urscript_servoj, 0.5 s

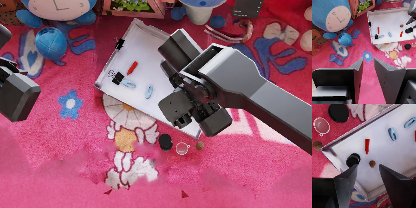R joints -19 114 87 -53 2 -82, 292 -94 64, 13 9 -99, 79 60 16, 43. L joints 34 80 84 -69 0 1, 270 221 243, 37 -22 -90, -53 -85 -1, 21. Camera 111 -28 698, 24 2 -97, 6 -100 0
servoj([-0.3332, 1.9889, 1.5102, -0.9318, 0.0267, -1.4264]) # right
rq_move(128) # right
servoj([0.5957, 1.3935, 1.4732, -1.2069, -0.0027, 0.0210]) # left
rq_move(193) # left

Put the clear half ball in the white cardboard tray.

servoj([-0.2990, 1.9366, 1.4495, -0.9035, 0.0446, -1.3643]) # right
rq_move(125) # right
rq_move(191) # left
